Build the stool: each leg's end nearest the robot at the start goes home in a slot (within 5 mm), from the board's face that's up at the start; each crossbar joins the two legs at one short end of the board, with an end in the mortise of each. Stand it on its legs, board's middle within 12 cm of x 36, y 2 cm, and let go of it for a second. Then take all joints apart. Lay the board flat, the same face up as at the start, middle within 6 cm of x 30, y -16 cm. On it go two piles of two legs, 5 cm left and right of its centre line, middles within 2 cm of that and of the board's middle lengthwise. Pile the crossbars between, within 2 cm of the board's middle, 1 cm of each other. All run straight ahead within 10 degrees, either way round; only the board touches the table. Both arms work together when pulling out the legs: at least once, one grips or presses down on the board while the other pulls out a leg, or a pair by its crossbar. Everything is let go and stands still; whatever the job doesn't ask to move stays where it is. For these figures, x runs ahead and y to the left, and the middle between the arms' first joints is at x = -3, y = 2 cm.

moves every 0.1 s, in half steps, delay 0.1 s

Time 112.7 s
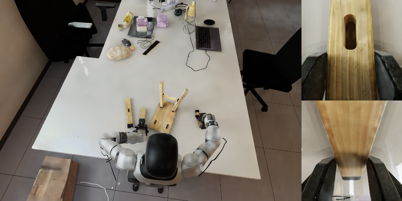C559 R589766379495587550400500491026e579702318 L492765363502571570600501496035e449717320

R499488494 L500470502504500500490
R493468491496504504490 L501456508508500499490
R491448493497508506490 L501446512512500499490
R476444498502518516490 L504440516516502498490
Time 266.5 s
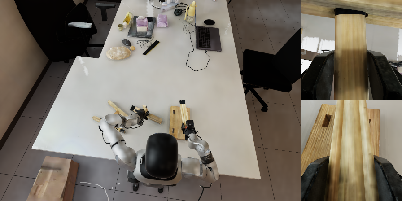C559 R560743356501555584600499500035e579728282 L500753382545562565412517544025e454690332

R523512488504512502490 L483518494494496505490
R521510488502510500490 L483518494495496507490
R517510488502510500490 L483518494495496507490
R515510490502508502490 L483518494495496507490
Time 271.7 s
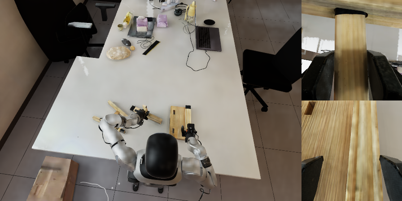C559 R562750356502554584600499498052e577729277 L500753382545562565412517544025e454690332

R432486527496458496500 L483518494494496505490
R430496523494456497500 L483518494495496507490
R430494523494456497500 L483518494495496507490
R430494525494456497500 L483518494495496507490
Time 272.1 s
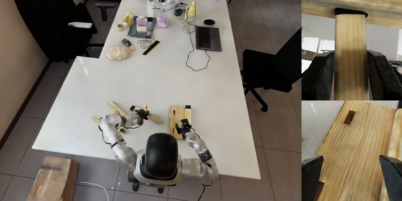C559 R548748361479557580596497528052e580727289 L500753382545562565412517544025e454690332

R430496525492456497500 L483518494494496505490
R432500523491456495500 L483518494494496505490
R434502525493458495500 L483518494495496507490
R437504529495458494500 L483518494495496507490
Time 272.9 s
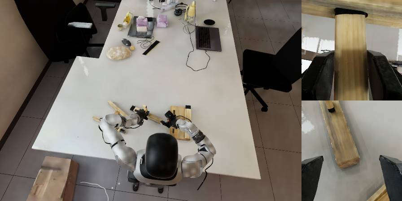C559 R523750368445566551568500573052e576719311 L500753382545562565412517544025e454690332

R464494524502476500500 L483518494495496507490
R459486532504476500500 L481518494495496507490
R474488525504484500500 L483518494494496505490
R478488522506488499500 L483518494494496505490
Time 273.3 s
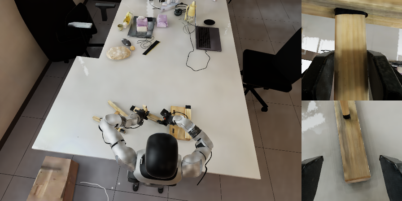C559 R518751369439567542558502582052e573716316 L500753382545562565412517544025e454690332

R480484522506488499500 L483518494495496507490
R476480525506488501500 L483518494495496507490
R480482524506490501500 L483518494495496507490
R482482522506490501500 L483518494494496505490
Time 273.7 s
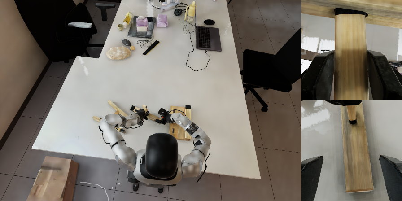C559 R514752370437569536551503586052e570715319 L500753382545562565412517544025e454690332

R480480522508490501500 L483518494494496505490
R482480522508490501500 L483518494495496507490
R484480522508492501500 L483518494495496507490
R490478519508496501500 L483518494495496507490
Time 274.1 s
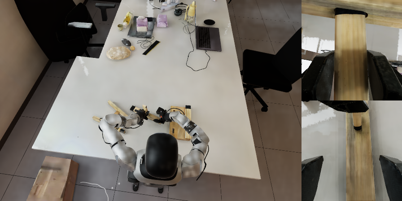C559 R512753371435569531546504589052e568714321 L500753382545562565412517544025e454690332

R494478519508498501500 L483518494494496505490
R494476517508500501500 L483518494494496505490
R496476519510500501500 L483518494495496507490
R494476517510500503500 L483518494495496507490
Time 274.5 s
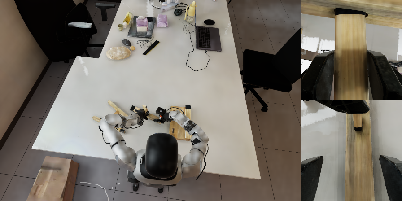C559 R511753371435569530545504589052e567713322 L500753382545562565412517544025e454690332

R496476517510500503500 L483518494495496507490
R495480515508500503500 L483518494494496505490
R497484510 L483518494494496505490
R499492506 L483518494495496507490
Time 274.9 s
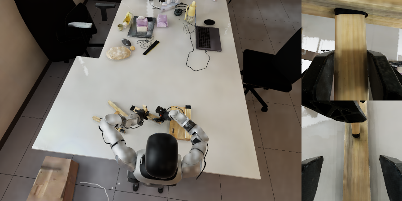C559 R510750372434568532544501590052e567713322 L500753382545562565412517544025e454690332

L483518494495496507490
L483518494495496507490
L483518494494496505490
L483518494494496505490
R495524507 L483518494495496507490
R491542511500502500500 L481518494495496507490
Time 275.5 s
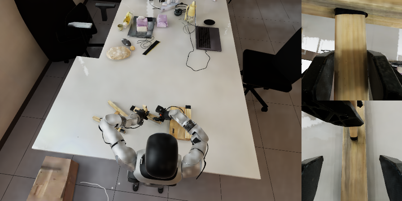C559 R510750373433567533545501590052e567713322 L500753382545561565412517544025e454690332

R491552511 L483518494495496507490
R494550505498504498500 L483518494494496505490
R498542502 L483518494494496505490
R498538500 L483518494495496507490
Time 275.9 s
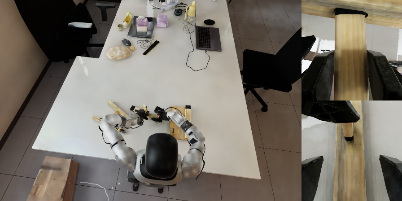C559 R508757375434567534546501589052e563716323 L500753382545561565412517544025e454690332

R498532500 L483518494495496507490
R498522498 L483518494495496507490
R502520496 L483518494494496505490
R499522492 L483518494494496505490
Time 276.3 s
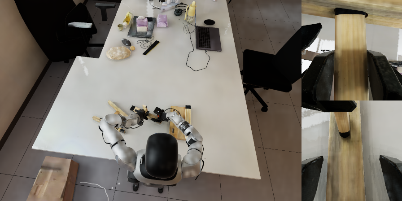C559 R508761377434567535547500588052e561717323 L500753382545561565412517544025e454690332

R499524492 L483518494495496507490
R499526492 L483518494495496507490
R499522492 L483518494495496507490
R499516492 L483518494495496507490
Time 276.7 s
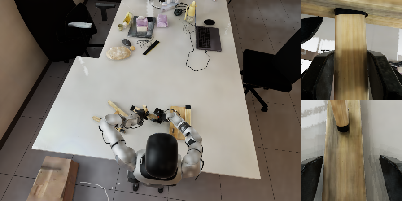C559 R508763376434567535547500588052e561718322 L500753382545561565412517544025e454690332

R499510492 L483518494494496505490
R497508492 L483518494494496505490
R497508492 L483518494495496507490
R497508492 L483518494495496507490
R499506494 L483518494494496505490
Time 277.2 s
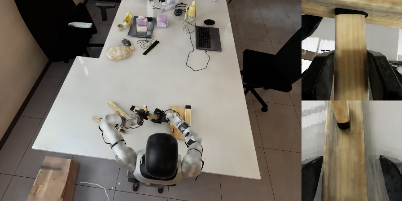C559 R508764376434567535547500588052e560718322 L500753382545561565412517544025e454690332

R500504496 L483518494494496505490
L483518494495496507490
L483518494495496507490
L483518494495496507490
R500500500500500500460 L483518494494496505490
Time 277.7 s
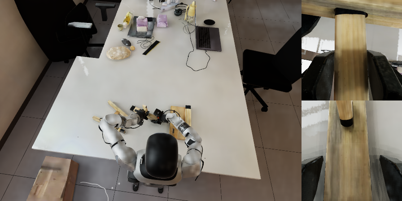C559 R508765376434567534547500589052e560718322 L500753382545561565412517544025e454690332

R500500500500500500460 L483518494494496505490
R500500500500500500462 L483518494495496507490
R502500504500502498467 L483518494495496507490
R502500502500502498467 L483518494494496505490
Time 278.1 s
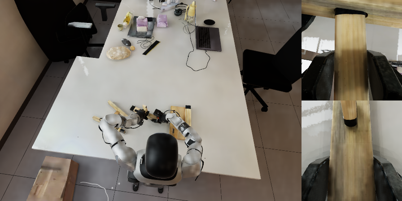C559 R508765375434567533546501589035e560718322 L500753382545561565412517544025e454690332

R502500502500502498467 L483518494494496505490
L483518494495496507490
L483518494495496507490
R504504502 L483518494494496505490
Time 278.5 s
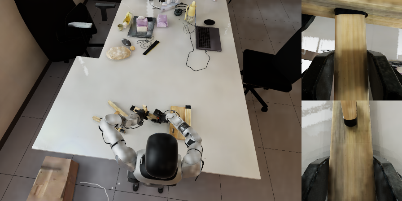C559 R508765375434567533546501589035e560718322 L500753382545561565412517544025e454690332

R506506499 L485516493494496505490
R510514497498502496490 L487514495494496505490
R513520493493502495490 L489512495496498504490
R519528490491504491490 L496504498498500502490
R523534486491504489490 L500496500500502500490
R521532486491504491490 L500490500
R521530488491504491490 L498484500
R521530488491504493490 L494478503
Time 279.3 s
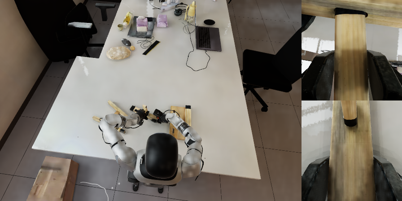C559 R507765375434568533545501589035e560718322 L500753382544562565412516544025e454690332

R523530488491506493490 L492474505
R527530491491508491490 L493466509
R530530495493508491490 L495460513506498495490
R534532497493510489490 L498462516508498495490
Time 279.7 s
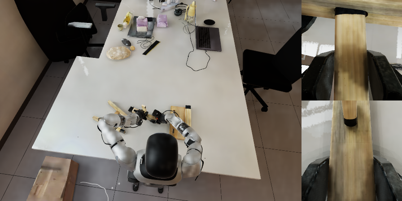C559 R505765373432567531543502590035e560718322 L498752380542566562411515544025e453688331

R538532498493510489490 L504458518510500495490
R540534498493510487490 L504456518509500493490
R540534498493510487490 L504452518509500493490
R540532498491510489490 L504452518509498493490
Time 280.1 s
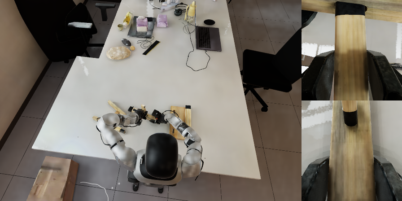C559 R506765374433567532544501590035e559719322 L497748381543564563412515544025e452686331

R534530495491508491490 L505466510
R532530495491508491490 L505472510504498496490
R531530493493506491490 L505476512506498495490
R531530493493506491490 L505480510506498495490
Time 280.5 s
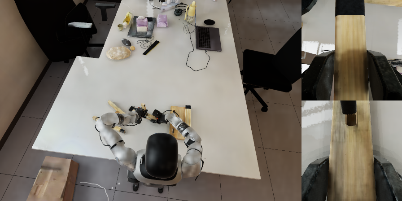C559 R506765374433567532544501590035e560718322 L498747381543565563412515544025e451684330

R531530493493506491490 L505480512506498495490
R529530493491506491490 L505478512506500495490
R529530491491506491490 L505478512506498495490
R529530491491506491490 L503484510506498495490
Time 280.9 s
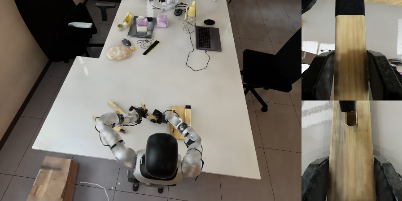C559 R506765374433567532545501590035e560718322 L498746381543564563412515544025e451684330

R529530491491506491490 L501490506
R529530491491506491490 L502494504
R527530491491506491490
R527530491491506491490
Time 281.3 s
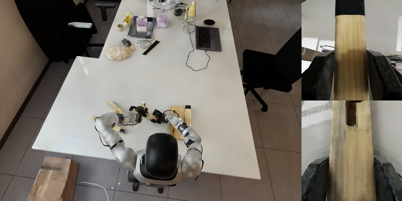C559 R506765374433567532545501590035e560718322 L498744382543562565412516544025e451683329

R517500494495504494490 L491458495
R506470497498502498490 L481416490
R517448490498508500490 L480408484497498492490
R514428482501514506490 L495434474491500487490
R527424471503524508490 L506468479490494477490
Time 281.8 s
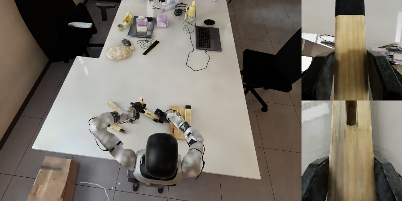C559 R512762374439571536550500587035e564717321 L495730382544560567411517543025e447677324

R536436460501530508490 L515486488493490469490
R531456469501524506490 L516498494495492474490
R531454471503524508490 L514496499497492472490
R541456470503530506490 L516496498497490468490
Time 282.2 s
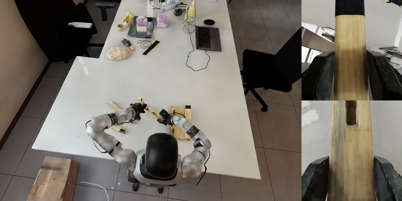C559 R519753369445570546564500577035e572718316 L497727380549556567413532537025e445677321

R540464474500526504490 L514500499495492472490
R537460472501526506490 L514496499497492470490
R549458471503532506490 L516496498495492466490
R541466472501526506490 L516500498495494472490
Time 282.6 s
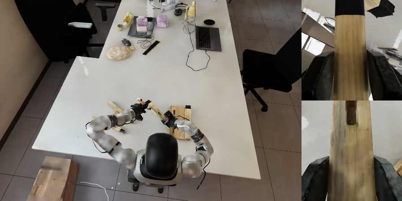C559 R527748365455569556577500563035e575721310 L499727380555548568418548532025e444679321

R536464476502530504490 L516498500495494468490
R536468474502536504490 L522498498492494463490
R527476471501540506490e500516476 L522498498490494457490
R522484478500542504490e510504479 L524494498489494455490
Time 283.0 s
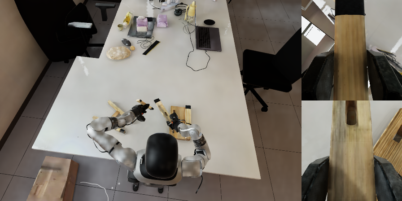C559 R536743361471568567591498542035e574726305 L502727380561538569430567525025e444683323

R508492481501544506490 L524496498489496455490
R498500480497544508490 L522496498489496455490
R500502482499544506490 L522496498487498455490
R502504484499544506490e488510499 L518496500487498455490
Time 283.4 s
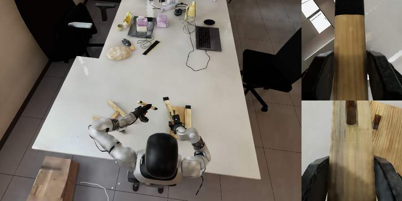C559 R538741359488567573598498518035e574727303 L505727379568528568447583518025e444687324

R504514483498540504490e506496499 L518496500485500455490
R507518487498538502490 L520496498485502455490
R499538490498526504490 L522496498484504457490
R493554491499516506490 L520496498484504459490
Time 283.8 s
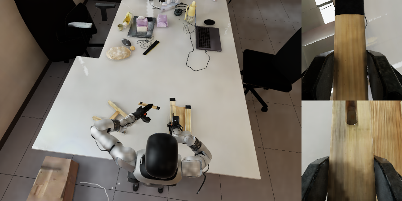C559 R541743358508567574600497492035e574727303 L508727379574514566473596509025e445692325

R493550493499508506490 L516496496489504471490e500526500
R498536500 L512496497491502475490e500524498
R496530500 L512496497492504477490
R496532500 L514492499492504477490
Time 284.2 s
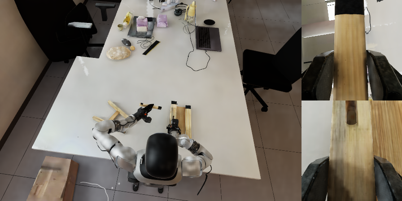C559 R540751357509568573599498489035e574727301 L510727379575508565487599503025e445696325

R496528500 L510498497492504481490
R496520500 L508498495495502486490
R496516498 L504498498497502492490
R494516497 L504500498
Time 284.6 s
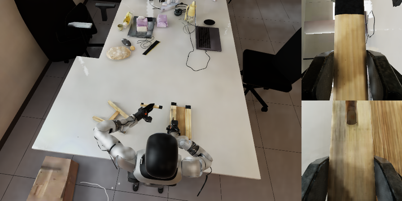C559 R540755357510568573599498489035e574729299 L511726379577502564497600500025e446698326

R494518497 L504502496
R494518499 L504500496
R496514498 L504500496
R496510498 L504500496
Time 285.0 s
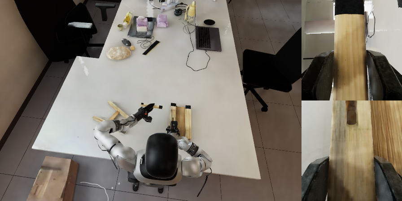C559 R540757357510568573599498489035e574729299 L511726379577502564497600500025e446698326

R494506497
R496504496
R494502497
R494502497
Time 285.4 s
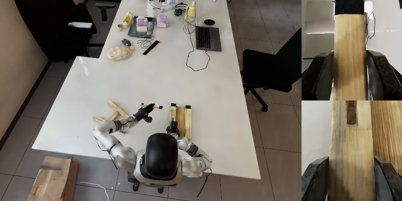C559 R540758357510568573599498489035e574730298 L511726378577502564498600500025e446698326

R496502496
R496500498
R496500498
hold
hold
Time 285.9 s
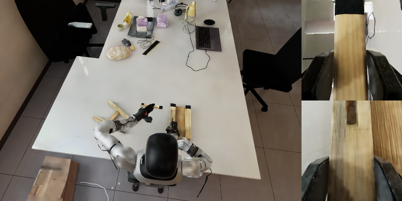C559 R540758357509568573599500489035e574730298 L511726378577502564498600500025e446698326

R500498500500500500515
R500498500500500500515
R502480500500498500512
R506464499
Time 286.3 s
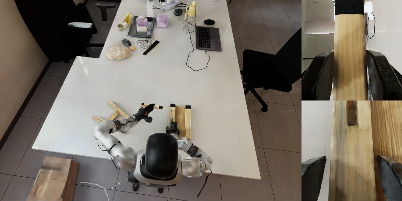C559 R540757357508567574599500489048e574729298 L511726378577502564498600500025e446698326

R508450499501492494500
R506446499503486490500
R504456502508476483500
R502470502510470479500
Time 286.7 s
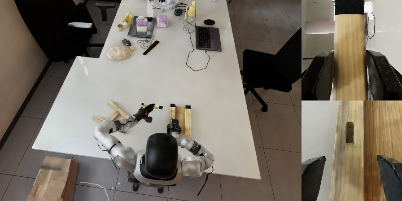C559 R541748357506564577600495496048e577726301 L511726378577502564498600500025e446698326

R500478502511468475500
R500478504511466473500
R501478506513466472500
R503478506515466472500
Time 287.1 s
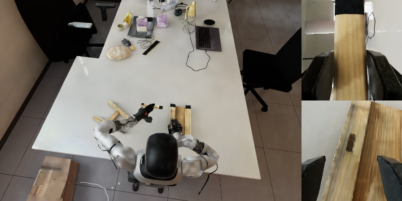C559 R541744358499558581597480516048e581721301 L511726378577502564498600500025e446698326

R503480506517468472500
R505478508517468470500
R503478508517470470500
R505478508519470470500
